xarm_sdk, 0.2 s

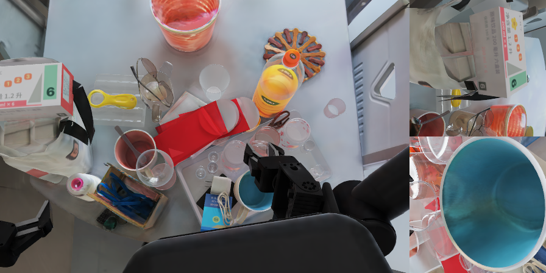R 294 -121 128, 65 13 -74, 5 97 22, 42. L 250 337 258, 77 -20 -60, -25 -97 0, 107. Camera 159 20 898, 23 -3 -97, -14 -99 0
right.set_servo_cartesian([293.7, -120.9, 127.5, 163.7, 39.1, 166.6])
right.set_gripper_position(336)
left.set_servo_cartesian([249.9, 336.9, 257.6, 179.6, -53.2, -14.1])
left.set_gripper_position(850)

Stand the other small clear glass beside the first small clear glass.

right.set_servo_cartesian([293.5, -122.4, 131.3, 162.1, 38.4, 164.7])
right.set_gripper_position(251)
